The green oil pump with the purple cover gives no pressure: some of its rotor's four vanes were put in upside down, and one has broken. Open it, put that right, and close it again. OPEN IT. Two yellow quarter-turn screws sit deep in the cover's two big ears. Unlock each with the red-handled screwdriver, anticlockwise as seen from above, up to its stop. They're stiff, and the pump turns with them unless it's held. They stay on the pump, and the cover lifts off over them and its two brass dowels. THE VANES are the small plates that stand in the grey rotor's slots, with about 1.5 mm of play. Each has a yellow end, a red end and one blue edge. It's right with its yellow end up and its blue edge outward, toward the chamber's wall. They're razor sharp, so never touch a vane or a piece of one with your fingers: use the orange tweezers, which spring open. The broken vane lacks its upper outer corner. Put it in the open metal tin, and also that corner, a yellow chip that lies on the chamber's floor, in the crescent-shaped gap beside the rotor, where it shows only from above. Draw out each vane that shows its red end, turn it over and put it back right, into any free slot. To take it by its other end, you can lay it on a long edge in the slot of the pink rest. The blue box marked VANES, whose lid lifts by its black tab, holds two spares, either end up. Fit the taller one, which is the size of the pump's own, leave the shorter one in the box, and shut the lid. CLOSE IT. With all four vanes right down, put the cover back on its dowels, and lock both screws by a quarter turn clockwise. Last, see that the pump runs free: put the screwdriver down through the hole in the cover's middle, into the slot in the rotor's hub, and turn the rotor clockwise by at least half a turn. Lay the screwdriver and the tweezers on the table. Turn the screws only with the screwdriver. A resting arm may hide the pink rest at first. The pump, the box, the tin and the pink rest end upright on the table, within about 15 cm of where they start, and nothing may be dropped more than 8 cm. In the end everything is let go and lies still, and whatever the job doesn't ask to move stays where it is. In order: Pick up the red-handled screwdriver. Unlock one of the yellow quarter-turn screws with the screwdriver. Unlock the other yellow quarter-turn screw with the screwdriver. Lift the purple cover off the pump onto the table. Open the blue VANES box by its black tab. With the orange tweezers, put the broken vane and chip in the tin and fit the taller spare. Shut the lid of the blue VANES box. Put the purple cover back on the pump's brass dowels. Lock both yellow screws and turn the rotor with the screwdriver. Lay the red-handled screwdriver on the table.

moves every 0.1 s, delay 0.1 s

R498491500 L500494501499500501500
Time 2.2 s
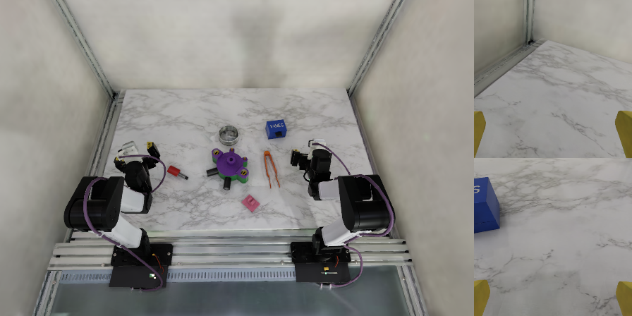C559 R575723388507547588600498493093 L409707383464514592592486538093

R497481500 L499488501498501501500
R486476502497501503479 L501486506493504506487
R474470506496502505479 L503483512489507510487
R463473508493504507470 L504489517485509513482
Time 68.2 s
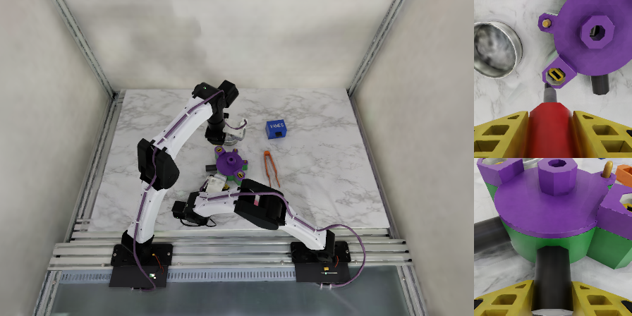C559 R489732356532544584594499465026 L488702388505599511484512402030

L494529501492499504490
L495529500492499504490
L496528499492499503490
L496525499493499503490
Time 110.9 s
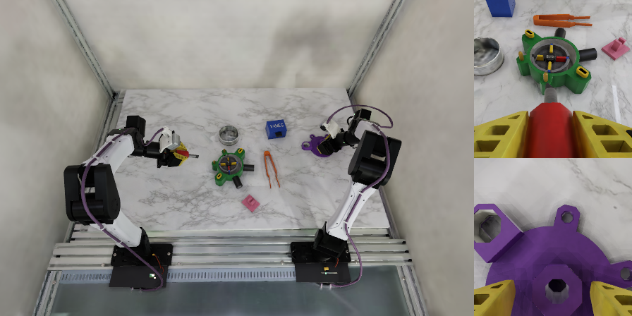C559 R595730405459584536568501574055 L460701370587548514516500401030

R491417505506503498500
R479431511508507497500
R468441518510511495500
R464449521512512495500
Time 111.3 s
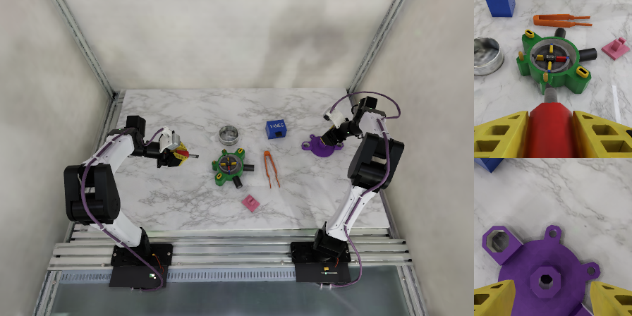C559 R592717408464584540570495572055 L460701370587548514516500401030

R464453524517514496500
R469454527521518497500
R478454525520517499500
R474447527525517501500
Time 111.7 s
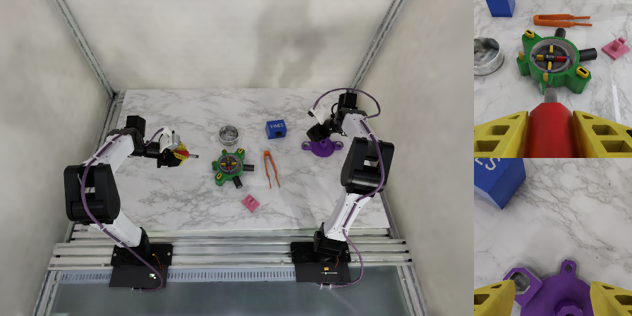C559 R579716411473583548575487565055 L460701370587548514516500401030

R471443527529519503500
R465443520531519507500
R461440519533519510500
R465439517535518513500
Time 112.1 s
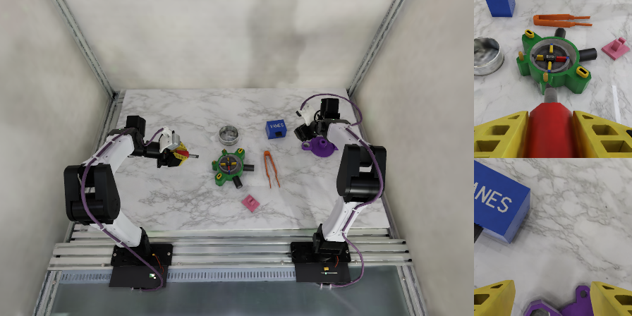C559 R568715412480575563582478553055 L460701370587548514516500401030

R470439514535518515500
R472440509535517518500
R472438506536516520500
R473437502536514523500
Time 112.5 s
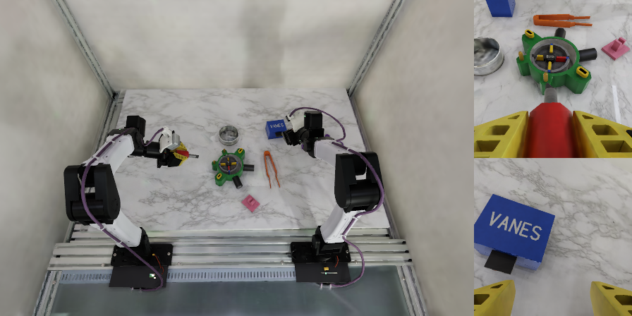C559 R557717409482561577590478538055 L460701370587548514516500401030

R474435499537513525500
R478437497536512527500
R481438496535511528500
R487451501532509524500
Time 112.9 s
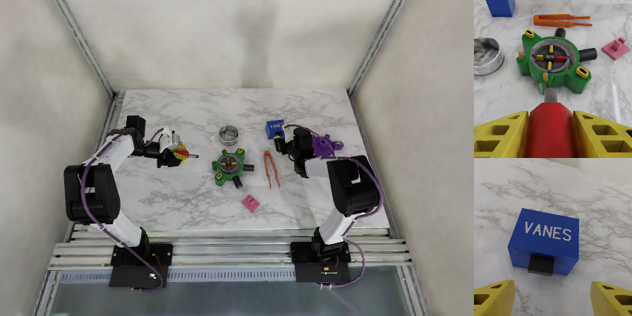C559 R550717403482544588595486526055 L460701370587548514516500401030

R491466505528507521500
R494477508522505516500
R495484508518504513500
R495478510517503511500
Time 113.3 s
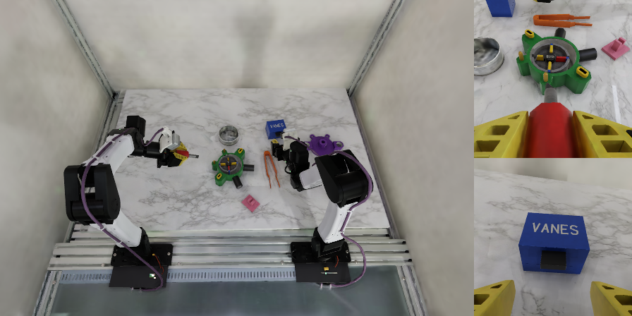C559 R549723402483533593598493520055 L460701370587548514516500401030

R494476511517502510500
R495478509515501509500
R495476508513501509500
R494475508512501508500
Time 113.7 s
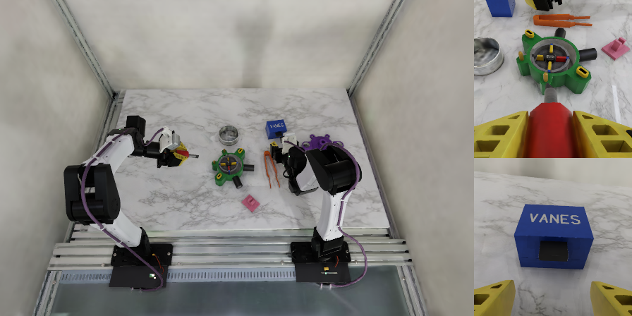C559 R549727402484529594598494519055 L460701370587548514516500401030

R494475508512501508500
R495478508511501508500
R494480508510500507500
R494479508510500507500
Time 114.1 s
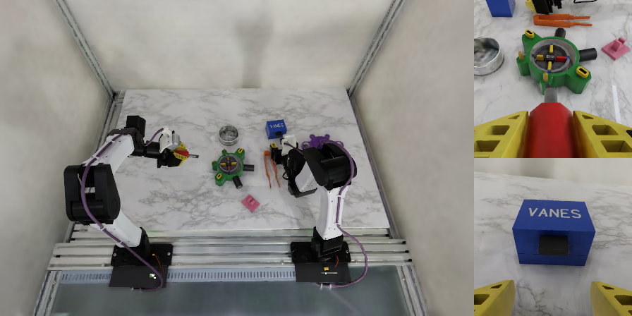C559 R549728403484527595598494519055 L460701370587548514516500401030

R494479508510500507500
R494479507509500507500
R495480507507500506500
R495480506506500505500
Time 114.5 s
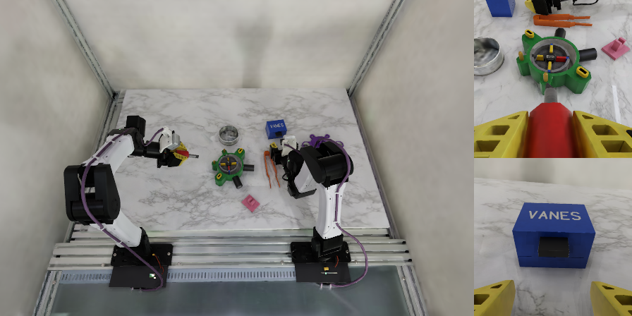C559 R549728403483523596598495518055 L460701370587548514516500401030

R495480506506500505500
R495480506506500505500
R495480506506500505500
R495481506506500505500
R495481506506500505500
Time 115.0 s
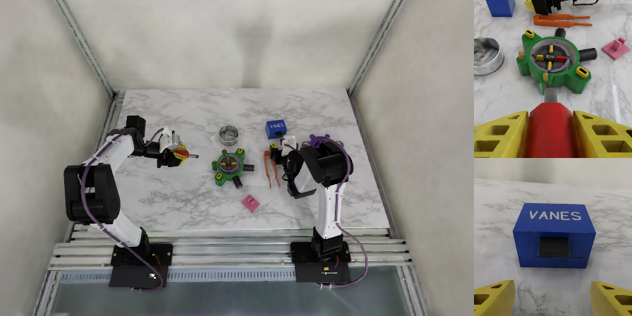C559 R549728403483523596598496518055 L460701370587548514516500401030

R496481506506500504500
R498483506505500503500
R499486505504500502500
R500489503503500501500
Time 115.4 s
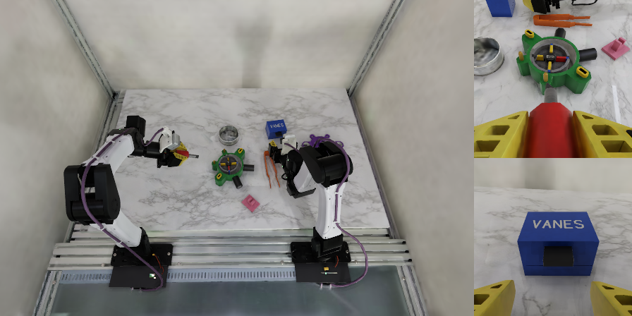C559 R548726404482520596598499518055 L460701370587548514516500401030

R500491502
R500494501
R500498500
hold
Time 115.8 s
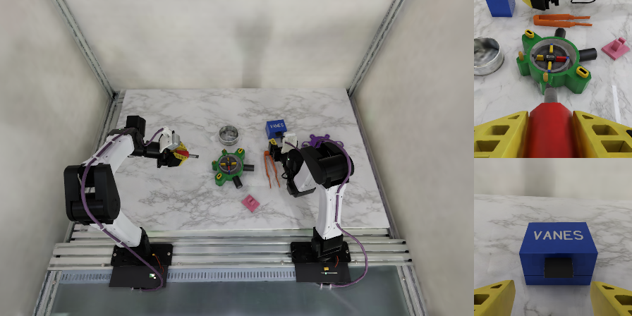C559 R547723404482518597598499518055 L460701370587548514516500401030

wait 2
R501504505
R502507510
R502508509
R501514508
R503521506496500498500
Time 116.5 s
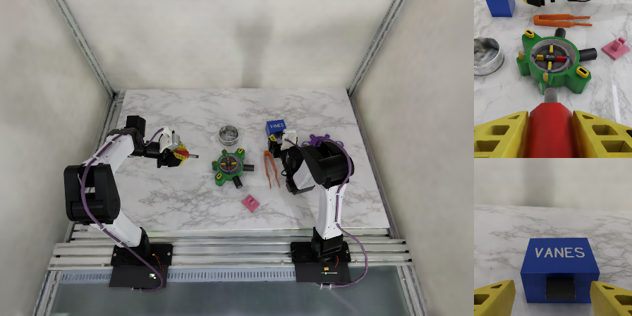C559 R547720407482513597598500518055 L460701370587548514516500401030

R503523508496500498500
R504525506495499498500
R504524506495499498500
R503522506495499498500
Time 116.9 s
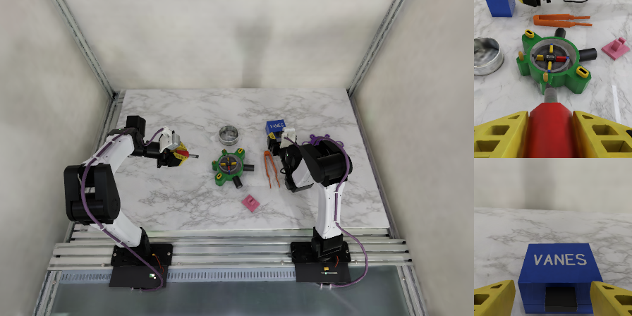C559 R547720410482512598598500518055 L460701370587548514516500401030

R501522506495499498500
R501524503494499497500
R502527500493499497500
R503529499492499497500
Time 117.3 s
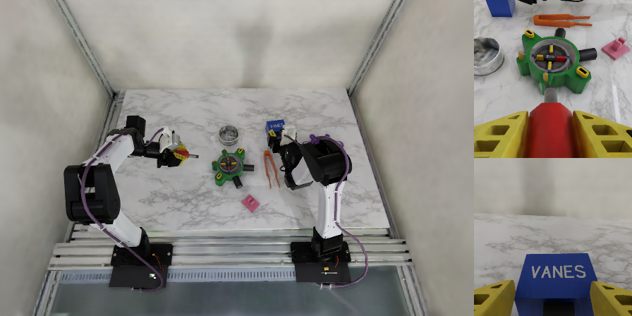C559 R546718412483510598598500518055 L460701370587548514516500401030

R503529498492499497500
R503529498492499497500
R503529498492499497500
R503525498493499497500
R501516499495499498500
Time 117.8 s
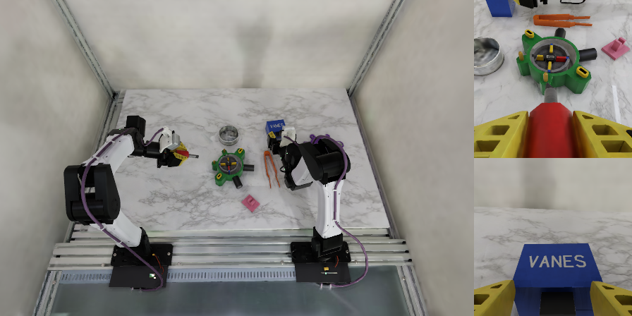C559 R547724412482515597598500518055 L460701370587548514516500401030

R500507500497499499500
R499503500
hold
hold
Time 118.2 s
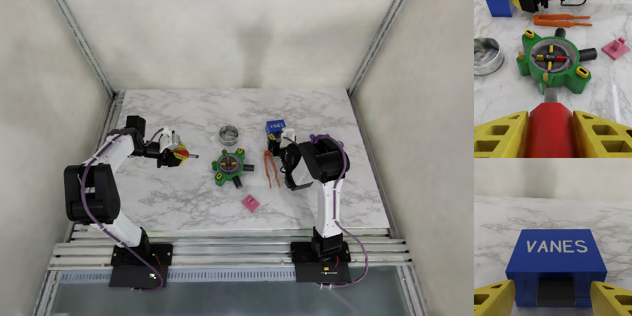C559 R547726412482518597598499519055 L460701370587548514516500401030

hold
hold
hold
R501499500501500500463
R501499500501500500463
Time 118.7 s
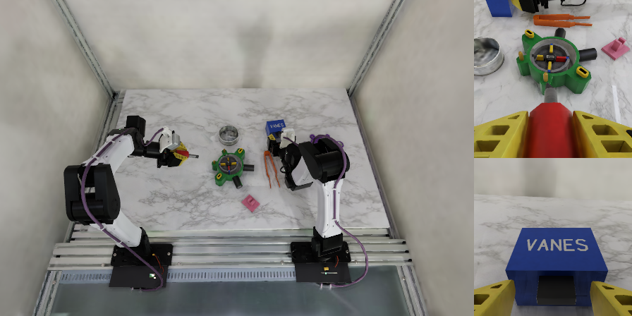C559 R547726412482518597598499519039 L460701370587548514516500401030

R500499500501500500481
R500499500501500500494
R500499500501500500494
R500499500501500500494
R500497501497500499504
R501495502493500498500
R501493503487500497500
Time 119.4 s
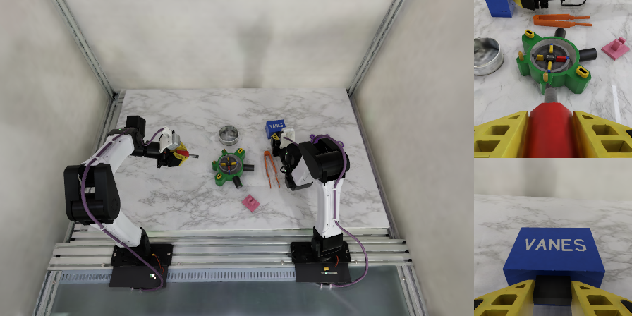C559 R547726412482518597598499519026 L460701370587548514516500401030

R502491503482500496500
R502490503479500496500
R502491502478500496500
R502491501478501496490
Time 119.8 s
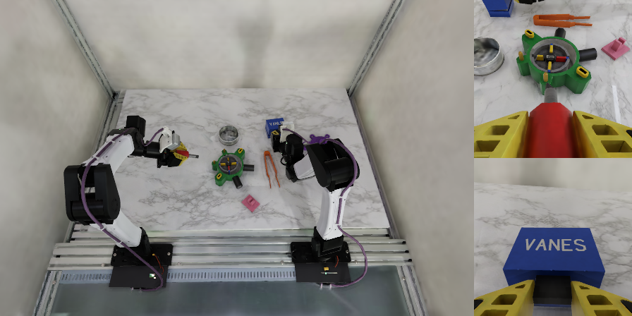C559 R547723415482535592598498520026 L460701370587548514516500401030

R502492499478501496490
R503492497477501496504
R504492496477501496500
R505493494476501496500
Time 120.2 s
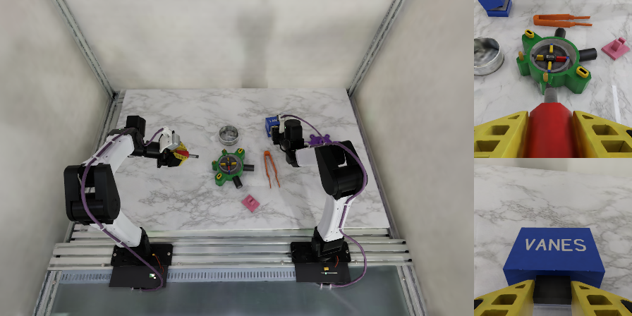C559 R546720418484551584598498520026 L460701370587548514516500401030

R506494492476501496500
R506494491476501496500
R507494490476501496500
R506495491476501496500
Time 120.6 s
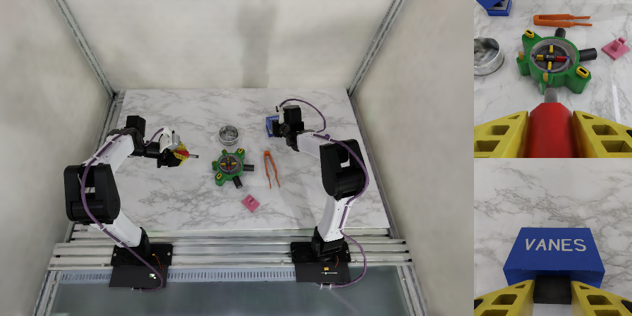C559 R547717420486568572598498520026 L460701370587548514516500401030

R505498493477501497500
R504502493476501496500
R505504491476501496500
R505502490475501496500
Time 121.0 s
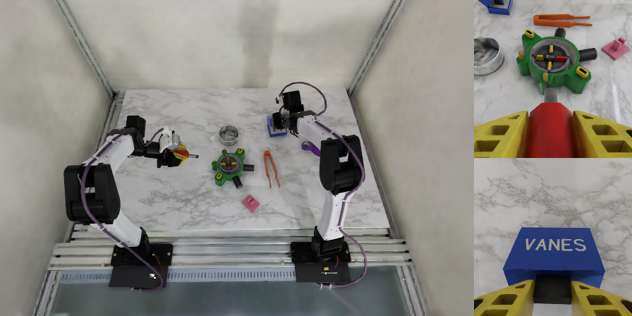C559 R547715423489580559598499520026 L460701370587548514516500401030

R506501489475500496500
R506501488475500496500
R507502485476500496500
R507503482477500496500
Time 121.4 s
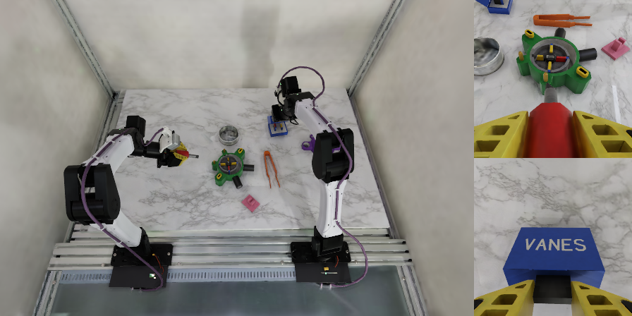C559 R548714426492590544598499520026 L460701370587548514516500401030

R507503480478500496500
R506503479480500496500
R506502478483500497500
R505502477486500497500
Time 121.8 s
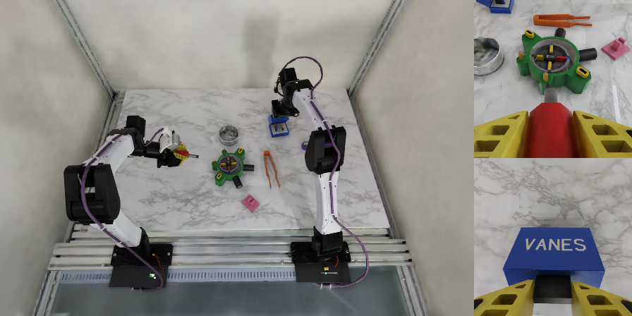C559 R548714427494595532598500520026 L460701370587548514516500401030

R505502478489500498500
R504502481491500498500
R504502484493500499500
R503501486493500499500
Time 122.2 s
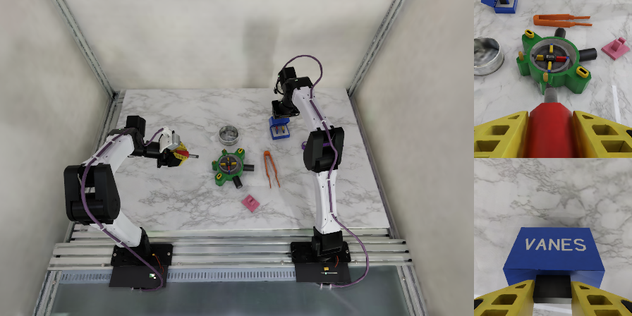C559 R549714425495596528598500520026 L460701370587548514516500401030

R503501488494500499500
R502501489495500499500
R501501493
R501501497
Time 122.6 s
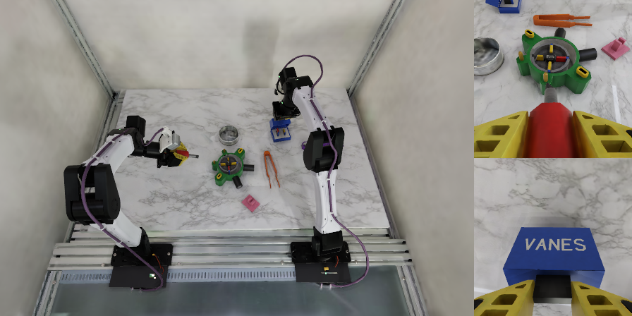C559 R549714423495597524598500520026 L460701370587548514516500401030

R501501497
R501501497
R500501498
R500501498
R500501498
R501501498
R500501498
R500501498
R500501498
R500501498
R500501498
R500501498
R501501498500500500490
hold
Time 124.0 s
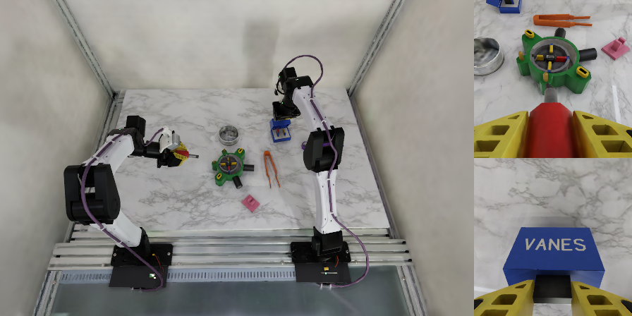C559 R549714423495597524598500520026 L460701370587548514516500401030

R500501498500500500504
hold
hold
hold
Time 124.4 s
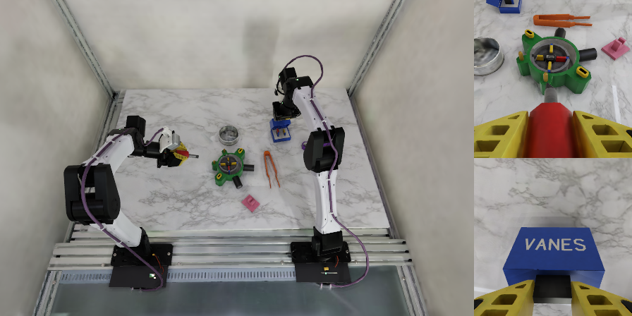C559 R550714423495597524598500520026 L460701370587548514516500401030

hold
hold
hold
R500501499499500500524
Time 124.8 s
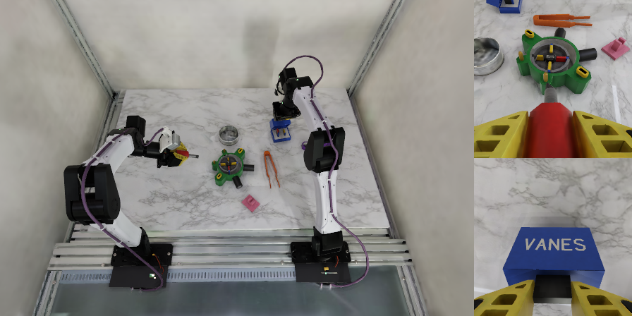C559 R550714423495597524598500520026 L460701370587548514516500401030

R500501499499500500524
R500498502500500500516
R498496508503500500500
R498495510504500500500
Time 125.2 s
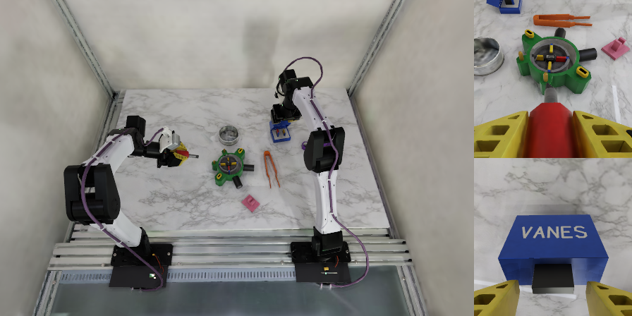C559 R550715420496598519598500520049 L460701370587548514516500401030

R498495511505500501500
R499489504504500500500
R501483497
R501471494
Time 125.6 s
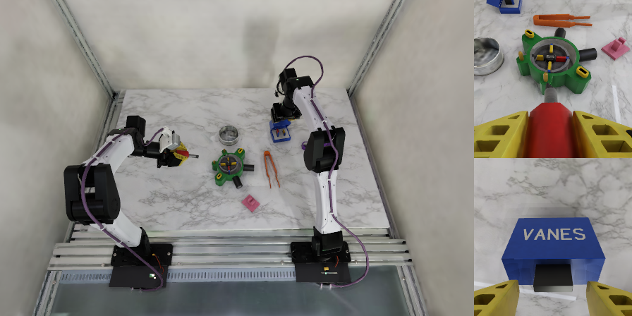C559 R550714420496598521598500520049 L460701370587548514516500401030

R500459493
R494464482497500500505
R488481470491500500505
R485507455483500499509
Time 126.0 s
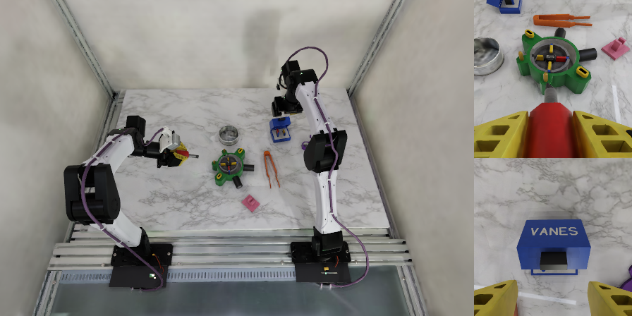C559 R550703419495597524598500520054 L460701370587548514516500401030

R480519449479501499507
R479518451481501499500
R480509452485502500500
R482506452486502500500
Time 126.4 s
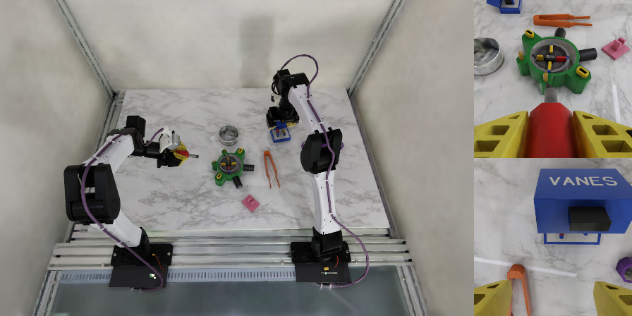C559 R545713407499600502598501521060 L460701370587548514516500401030

R483500451487503501500
R483495453489503501500
R484494452489503500500
R486494454489503500500
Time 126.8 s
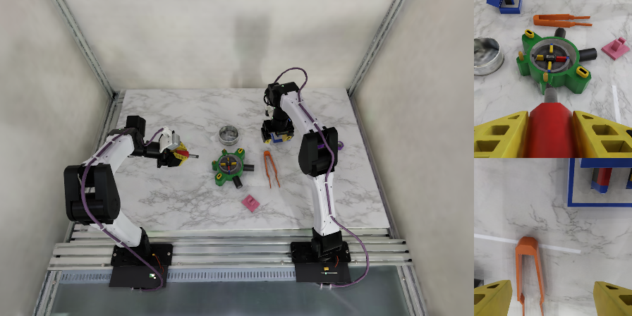C559 R541719394501599487598502521060 L460701370587548514516500401030

R488493461490503500500
R491495467491503500500
R494496472493503500500
R495497473493503499500
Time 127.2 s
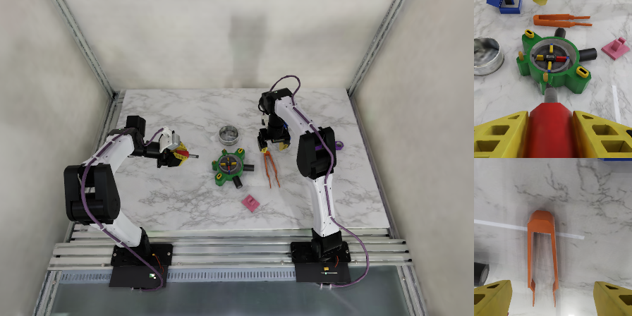C559 R538722386502598479598502520060 L460701370587548514516500401030

R495496477494503500500
R494493481496502500500
R495492483497502500500
R496494485497502500500
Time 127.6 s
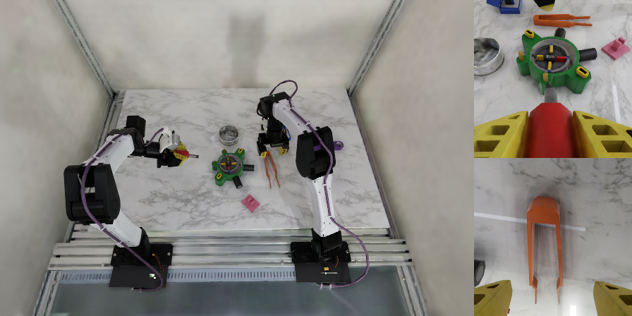C559 R538724383503597474598502519060 L460701370587548514516500401030

R497496487497502500500
R497498488496502500500
R497499489496502500500
R497499489496501500500
R497499489496501499500
R497499489496501499500
R497499489496501499500
R497499489496502499500
R497499489496501499500
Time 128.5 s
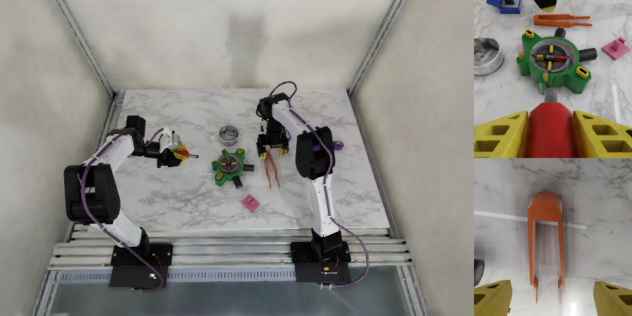C559 R538725382503596474598502519060 L460701370587548514516500401030

R498499490496501499500
R499499490496501500500
R501499492497501500500
R502500495
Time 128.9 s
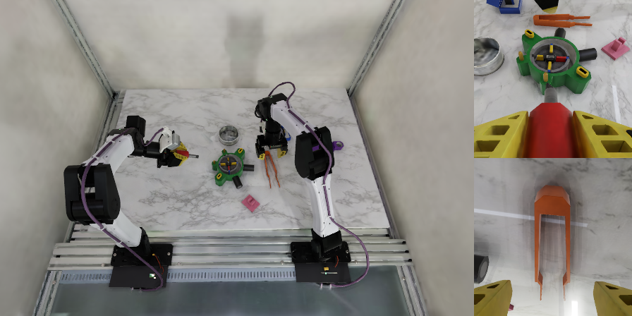C559 R537725381503596471598502518060 L460701370587548514516500401030

R502499497
R501498499
hold
R501498501
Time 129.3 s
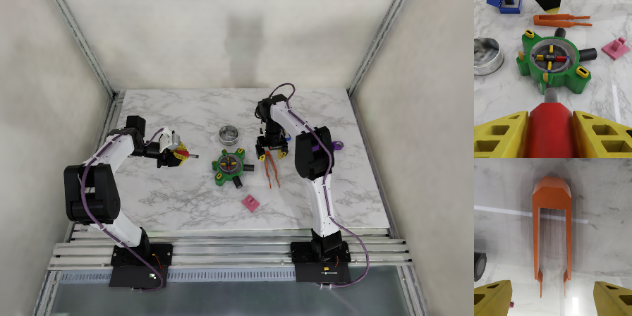C559 R537725380503595470598502518060 L460701370587548514516500401030

R501498501
R500498501
R500498501
R500497502
R500498502
R500497502
R500498502
R500498501
R500498501
R499498501
R500498501
R500505500499500499500
R500512498497500498500
R500513498496500498500
R500518497495500498500
R500522497495500497500
R500525496494500497500
R500527496493500497500
R500527496493500497500
R500528496494500497500
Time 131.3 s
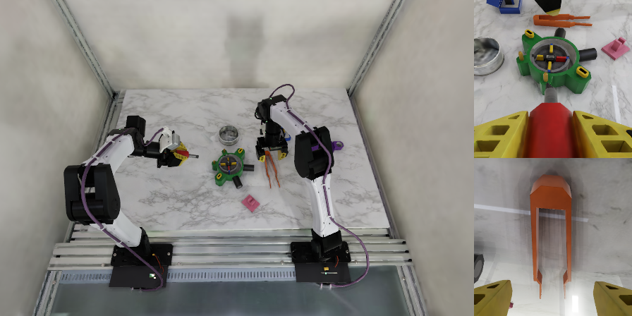C559 R537727379504595468598502517060 L460701370587548514516500401030

R500527497495500497500
R499529497496500498500
R499529499496500498500
R499527499496500498500
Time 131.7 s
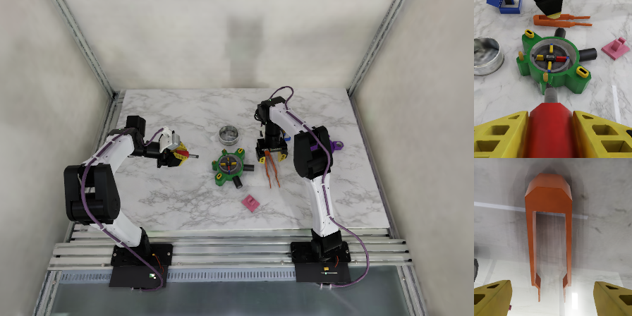C559 R537729378505594466598501517060 L460701370587548514516500401030

R498524500497500498500
R498522500497500498500
R498522500497500498500
R499522500497500498500
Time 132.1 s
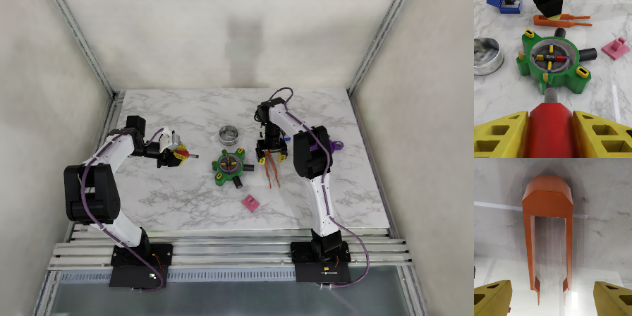C559 R537730378505594466598501517060 L460701370587548514516500401030

R499519500
R499512500
R499505500
hold
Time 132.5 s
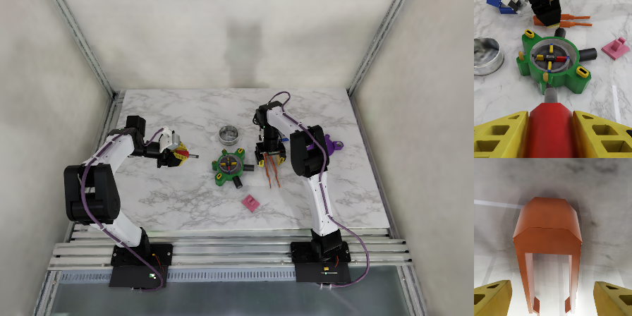C559 R537735378506593464598501517060 L460701370587548514516500401030

hold
hold
hold
R501500499500500500468
R501500499500500500468
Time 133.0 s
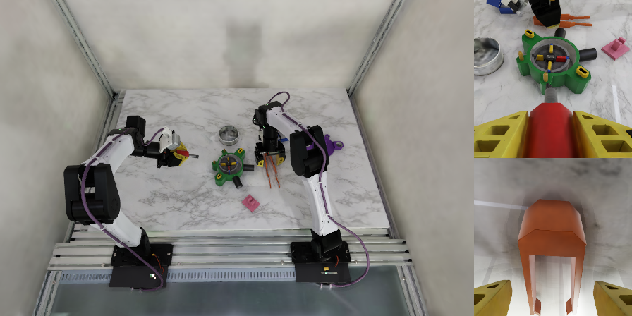C559 R537735378506593464598501517046 L460701370587548514516500401030

R501500500500500500483
hold
hold
hold
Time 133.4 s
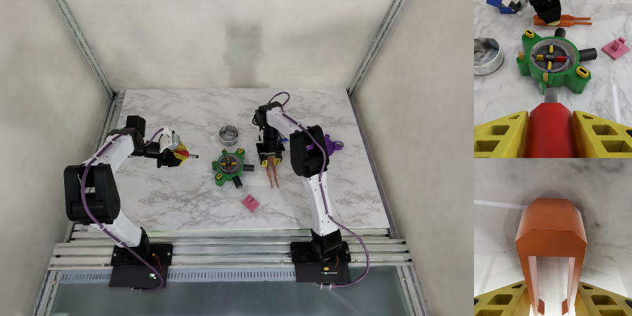C559 R537735378506593464598501517030 L460701370587548514516500401030

R502499493498500500500
R503499485495500499500
R504499477492500499500
R505497472490500498500
R504495471490500499500
